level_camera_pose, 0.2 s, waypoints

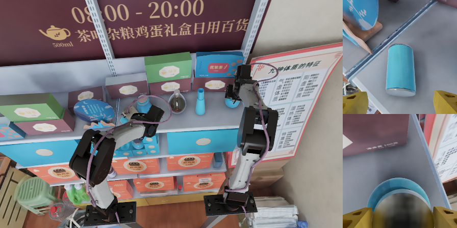R 302 789 656, 13 84 53, 97 0 -23, 51. L -218 808 510, -60 57 56, 69 2 72, 55. Camera 867, -2 82 57, 100 3 0
R575697414513584553597500477051 L446702378440557556569502572055

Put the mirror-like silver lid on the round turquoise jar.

R575698414512584553597500477009
